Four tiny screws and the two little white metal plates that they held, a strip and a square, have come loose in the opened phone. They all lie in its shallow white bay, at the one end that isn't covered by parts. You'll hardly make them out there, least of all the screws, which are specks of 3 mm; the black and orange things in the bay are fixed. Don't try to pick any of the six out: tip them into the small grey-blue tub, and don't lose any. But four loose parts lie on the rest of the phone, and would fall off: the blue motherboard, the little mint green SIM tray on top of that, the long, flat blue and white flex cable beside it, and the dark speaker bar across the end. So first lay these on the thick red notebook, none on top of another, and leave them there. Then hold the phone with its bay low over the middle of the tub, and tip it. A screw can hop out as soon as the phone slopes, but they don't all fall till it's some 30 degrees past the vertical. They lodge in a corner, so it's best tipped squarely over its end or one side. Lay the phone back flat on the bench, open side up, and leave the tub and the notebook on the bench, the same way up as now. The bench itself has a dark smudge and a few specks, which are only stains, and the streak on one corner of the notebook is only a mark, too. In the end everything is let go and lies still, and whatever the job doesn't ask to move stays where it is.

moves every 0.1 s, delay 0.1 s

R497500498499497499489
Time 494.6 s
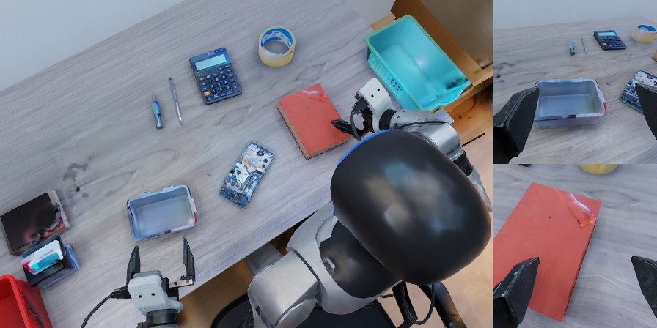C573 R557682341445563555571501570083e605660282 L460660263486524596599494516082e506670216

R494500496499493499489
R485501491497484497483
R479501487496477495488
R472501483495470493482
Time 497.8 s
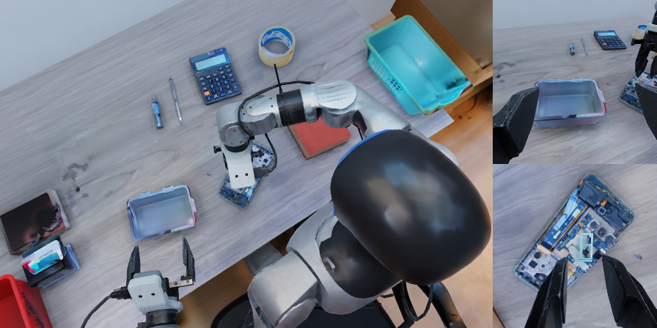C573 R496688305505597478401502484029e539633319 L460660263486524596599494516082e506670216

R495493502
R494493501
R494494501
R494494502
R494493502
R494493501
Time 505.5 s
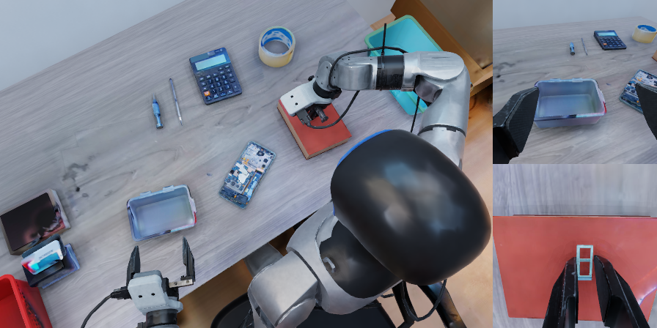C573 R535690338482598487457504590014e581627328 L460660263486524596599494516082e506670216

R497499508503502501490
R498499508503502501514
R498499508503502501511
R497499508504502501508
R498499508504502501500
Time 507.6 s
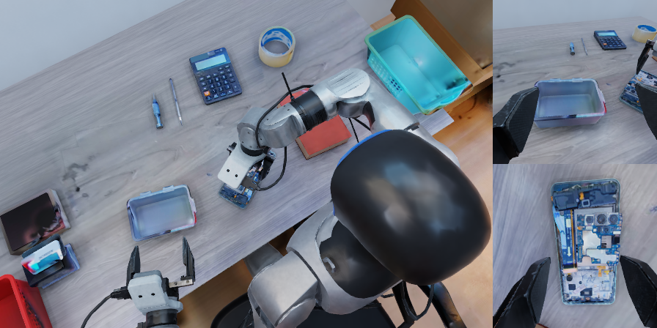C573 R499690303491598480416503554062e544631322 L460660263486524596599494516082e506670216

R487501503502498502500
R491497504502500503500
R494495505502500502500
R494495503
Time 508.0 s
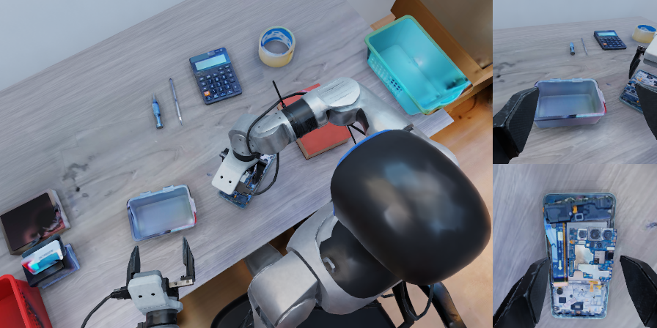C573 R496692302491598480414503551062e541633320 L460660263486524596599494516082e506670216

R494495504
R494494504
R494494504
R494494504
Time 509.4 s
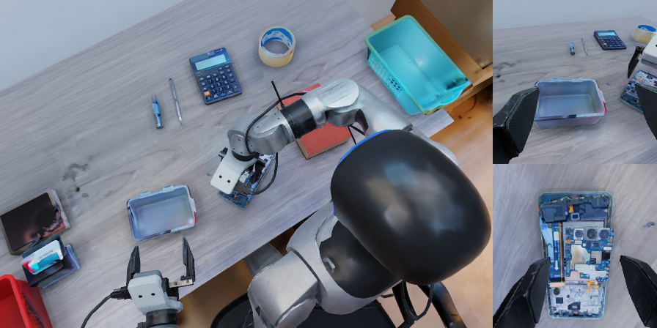C573 R495693303491598481414502551062e540634319 L460660263486524596599494516082e506670216

R495509504
R495506503
R496503503
R496502502
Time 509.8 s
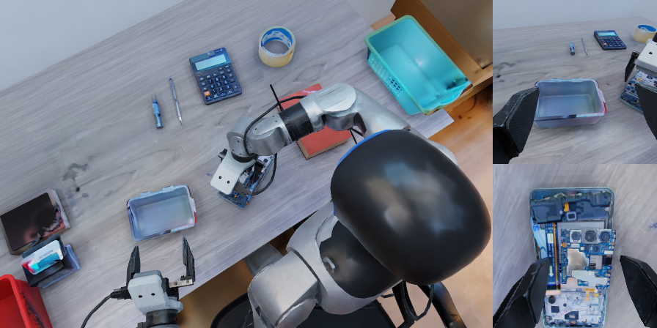C573 R495696303491598481414502551062e540636319 L460660263486524596599494516082e506670216

R496502503
R497503502
R497502502501501502471
R497501502501501502471
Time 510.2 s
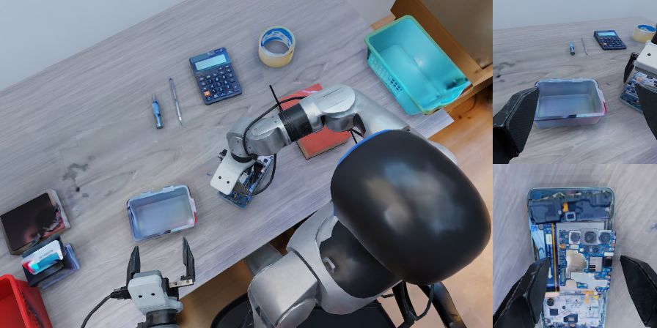C573 R495697303492598480414503551057e540636318 L460660263486524596599494516082e506670216

R496502503502502502482
R498502502501501501486
R498502502501501501486
R498501502501501501486
R498493502
R498485502
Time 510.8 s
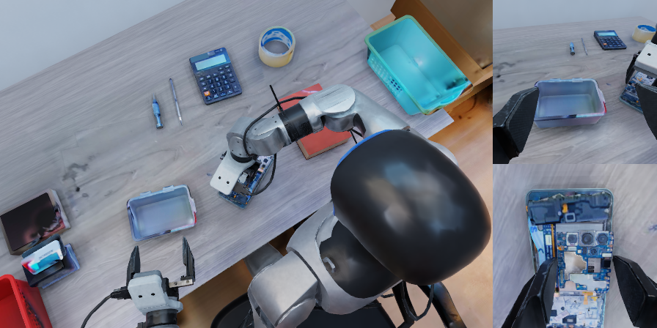C573 R494697303490598481414502551049e540636319 L460660263486524596599494516082e506670216

R503473504
R506463506
R505472503
R501485498
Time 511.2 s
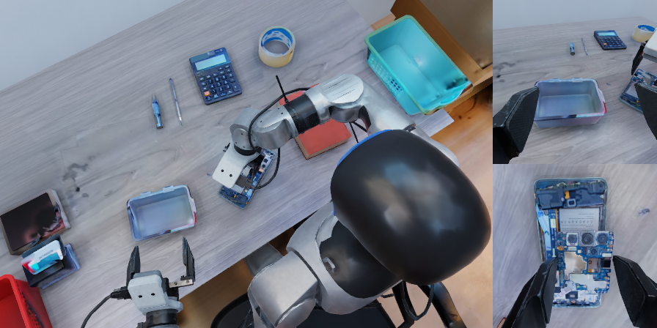C573 R497690306490598483415501552049e542632321 L460660263486524596599494516082e506670216

R497493496
R496494500
R495494500
R495494500
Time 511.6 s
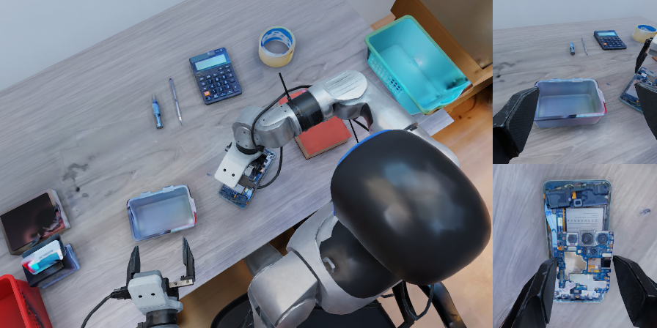C573 R497689305491598482414501552049e543631322 L460660263486524596599494516082e506670216

R495494501
R495494501
R495494501
R495494500
R495494500
R496496500
R497496500
R497496500
R497496501
R497496501
R497496501
R497496501
R497496501
R498497500
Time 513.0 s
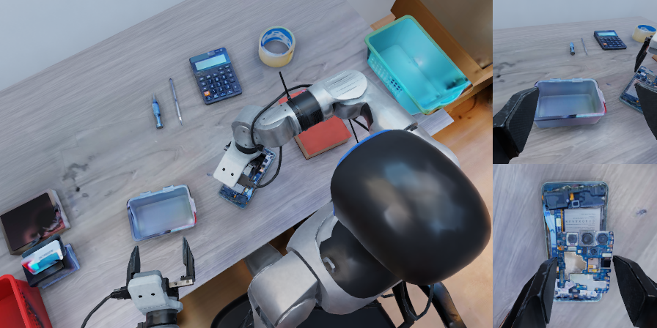C573 R497688305490598482414501552049e543631322 L460660263486524596599494516082e506670216

R498499500
hold
hold
hold
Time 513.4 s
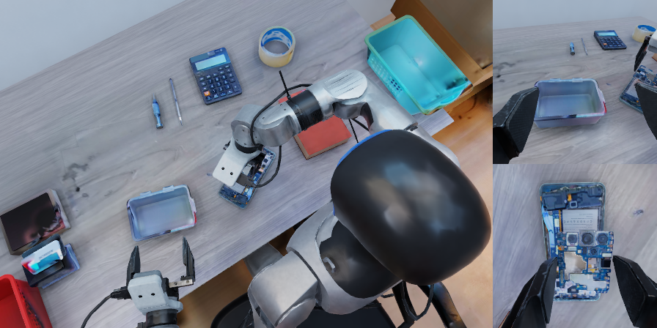C573 R496688305489598482415500552049e543630322 L460660263486524596599494516082e506670216

hold
R505497502500497500490
R509494504500493500490
R523491511500484500490
R535491515500476499490
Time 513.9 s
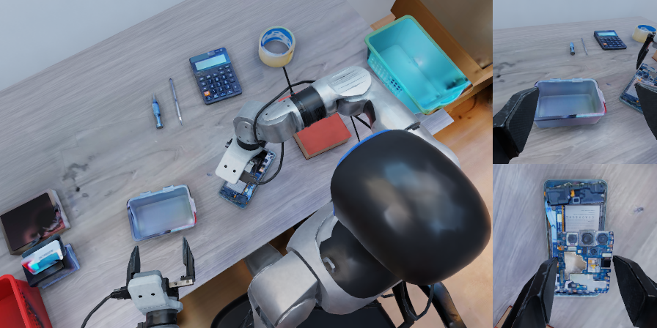C573 R498686306490598481412500548049e546629324 L460660263486524596599494516082e506670216

R545492521501471499490
R547494518500467499490
R547497518500467500490
R546500516500468499490
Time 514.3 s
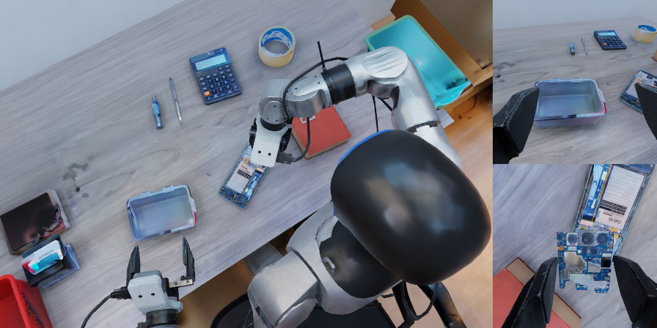C573 R511682314495598479403500524049e557624329 L460660263486524596599494516082e506670216

R545503516500470499490
R544505517500471499490
R542509517499472499490
R541511517499473498490
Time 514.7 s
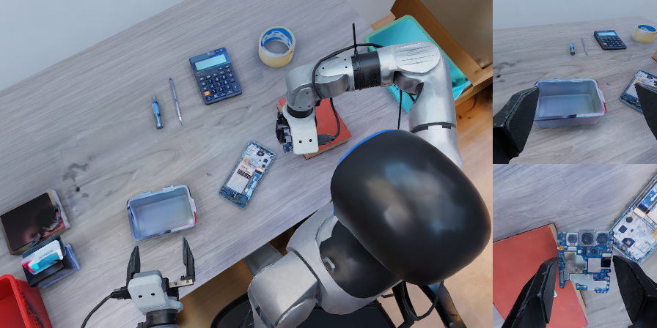C573 R527682321502598479401499485049e570623330 L460660263486524596599494516082e506670216

R533514513499479498490
R528516511500485498490
R518516506500492499490
R514514504500497499490
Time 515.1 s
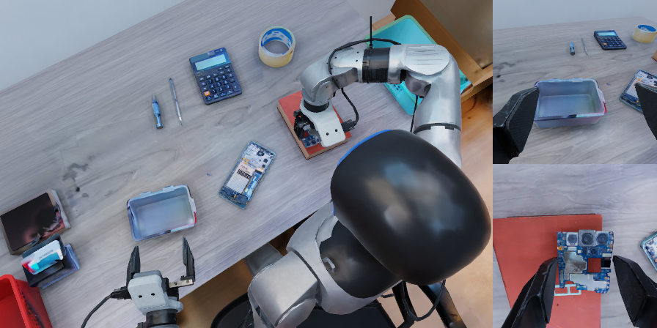C573 R537686325507598481408499461049e575624329 L460660263486524596599494516082e506670216

R508511502
R506508501
R505506500
R505504498
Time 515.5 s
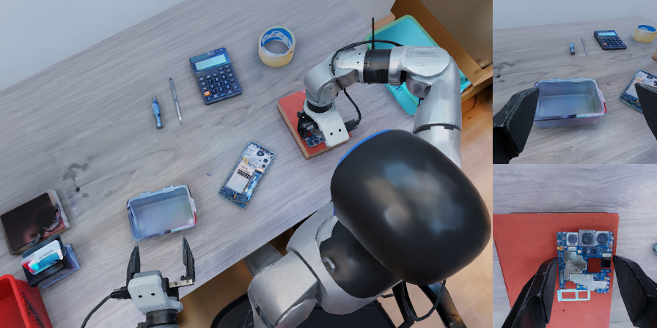C573 R539689327507598482408499460049e575625329 L460660263486524596599494516082e506670216

R505504498
R504503498
R504503499
R505503498
R504503498
R504503498
R504504498
R504504498
R504503498
R505503498
R505503498
R506504497
R508504495
R508505495
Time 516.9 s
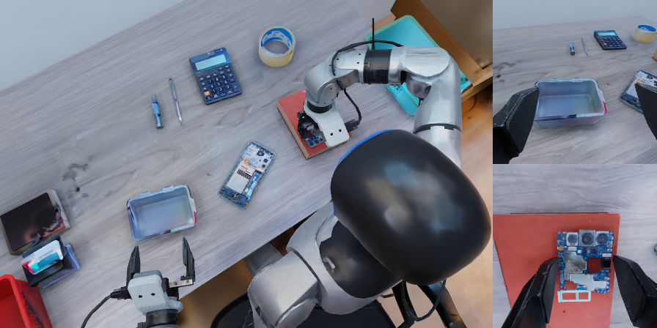C573 R539689327507598482408499460049e576625329 L460660263486524596599494516082e506670216

R507505496
R505504497
R505504498
R505504498
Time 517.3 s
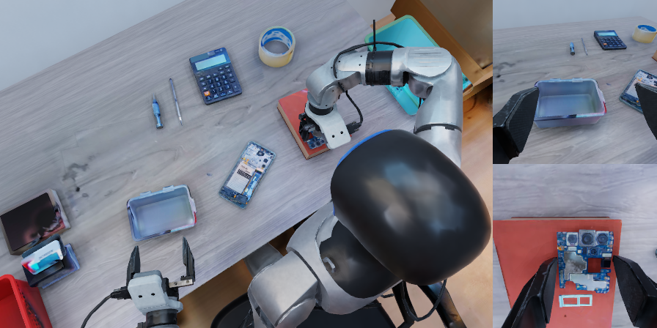C573 R540689326507598482409499460049e577625329 L460660263486524596599494516082e506670216

R505504498
R505503498
R505503498
R505503498
R505503498
R505503498
R504503498
R504503498
R504503499
R504503498
R504503498
R504503498
R504503498
R504503498
R504503498
R504503499
R504503498499501498514
